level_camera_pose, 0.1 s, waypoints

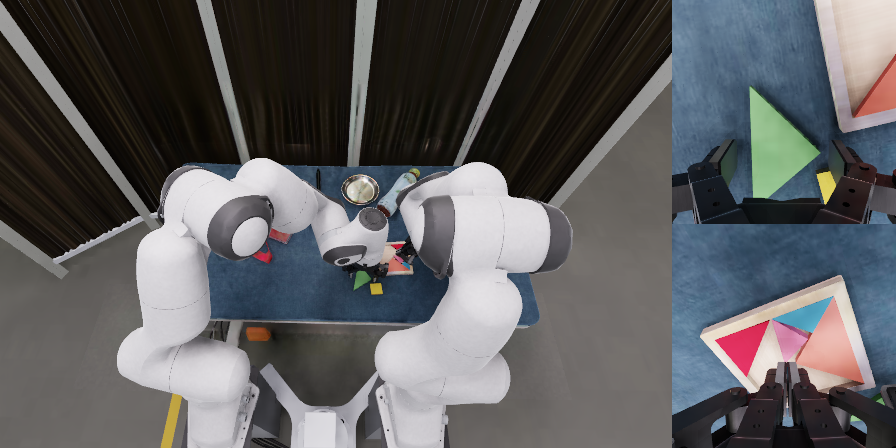R 217 1078 571, -39 90 17, -35 3 -94, 1. L 98 1108 504, 0 100 0, 98 0 -18, 63. Camera 1127, 1 85 53, 100 -1 0
R554769393461590517465503406001 L524777376500600500598500482063

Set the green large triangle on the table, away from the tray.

R554769393461591517465503406000 L524777376500600500598500483023
